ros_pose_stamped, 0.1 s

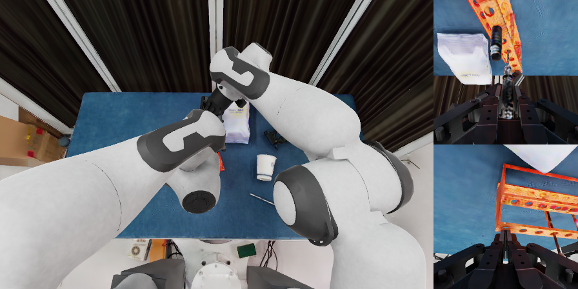R 590 100 110, -39 55 -74, -82 -57 1, 1. L 500 74 175, 75 6 -66, -8 100 0, 15. Camera 183 15 879, 38 3 -92, 8 -100 0
right_pose: {position: {x: 0.5898, y: 0.1000, z: 0.1099}, orientation: {x: -0.825, y: 0.434, z: 0.323, w: 0.165}}
right_gripper: {position: 0.0014}
left_pose: {position: {x: 0.4997, y: 0.0738, z: 0.1751}, orientation: {x: -0.037, y: 0.910, z: 0.017, w: 0.412}}
left_gripper: {position: 0.0154}

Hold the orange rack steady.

right_pose: {position: {x: 0.5927, y: 0.1003, z: 0.1018}, orientation: {x: -0.825, y: 0.437, z: 0.318, w: 0.166}}
right_gripper: {position: 0.0001}
left_pose: {position: {x: 0.5005, y: 0.0739, z: 0.1641}, orientation: {x: -0.037, y: 0.912, z: 0.016, w: 0.409}}
left_gripper: {position: 0.0000}
